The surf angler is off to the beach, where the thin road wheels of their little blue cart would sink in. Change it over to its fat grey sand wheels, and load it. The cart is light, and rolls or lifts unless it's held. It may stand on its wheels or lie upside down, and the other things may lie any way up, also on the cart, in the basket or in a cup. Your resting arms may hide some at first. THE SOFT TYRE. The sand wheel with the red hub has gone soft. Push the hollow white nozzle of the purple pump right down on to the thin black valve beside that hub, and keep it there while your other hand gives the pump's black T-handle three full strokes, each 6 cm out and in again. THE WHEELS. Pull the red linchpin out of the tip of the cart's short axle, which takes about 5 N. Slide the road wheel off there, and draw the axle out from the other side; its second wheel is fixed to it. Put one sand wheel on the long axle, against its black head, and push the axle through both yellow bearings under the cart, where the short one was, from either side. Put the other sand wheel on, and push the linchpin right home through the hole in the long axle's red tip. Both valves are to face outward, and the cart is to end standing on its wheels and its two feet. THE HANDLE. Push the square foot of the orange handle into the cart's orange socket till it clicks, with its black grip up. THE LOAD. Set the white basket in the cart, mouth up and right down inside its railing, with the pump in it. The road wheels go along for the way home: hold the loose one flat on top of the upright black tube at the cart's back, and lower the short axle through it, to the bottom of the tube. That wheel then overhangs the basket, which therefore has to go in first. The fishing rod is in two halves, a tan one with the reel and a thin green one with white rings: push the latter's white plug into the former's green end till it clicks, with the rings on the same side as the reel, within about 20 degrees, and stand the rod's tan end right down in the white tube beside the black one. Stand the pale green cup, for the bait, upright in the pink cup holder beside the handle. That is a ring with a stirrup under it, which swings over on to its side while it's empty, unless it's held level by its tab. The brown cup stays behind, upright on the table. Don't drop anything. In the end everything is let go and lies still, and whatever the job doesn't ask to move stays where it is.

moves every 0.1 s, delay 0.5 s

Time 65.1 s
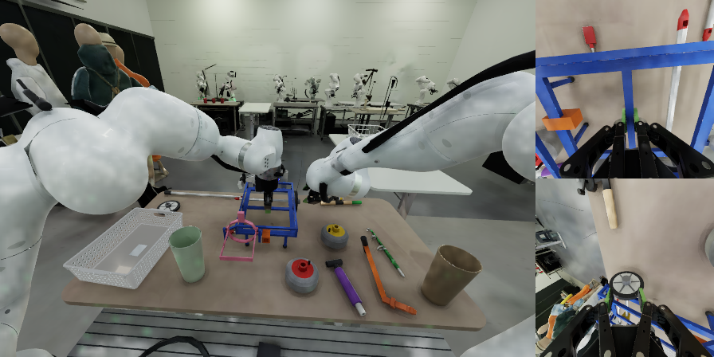C528 R543620429472583549496550414050e593517302 L504630416499600506504495600015e434531319

R496517511
R495515511
R494514511
R494513510
R495512509
R497509507
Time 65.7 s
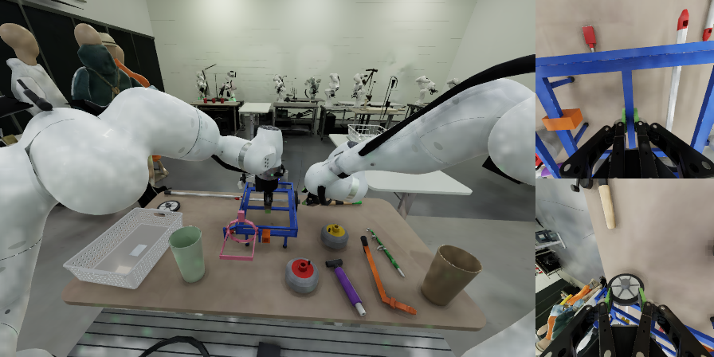C528 R542624431472583549496550414050e593518306 L504630416499600505504495600015e435531319

R497507506
R498504504500500501460
R499501502500500501460
R500500501500500500460
